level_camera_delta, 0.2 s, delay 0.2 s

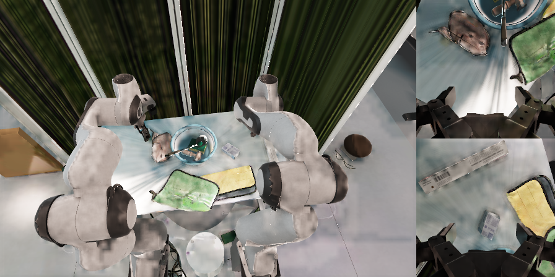R 225 987 683, 0 100 0, -29 0 -96, 85. L -306 925 614, -3 100 -3, 62 0 -78, 85. Camera 1254, 0 85 53, 100 0 0

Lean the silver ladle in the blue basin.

R500500500500500500500 L478481491503501496501
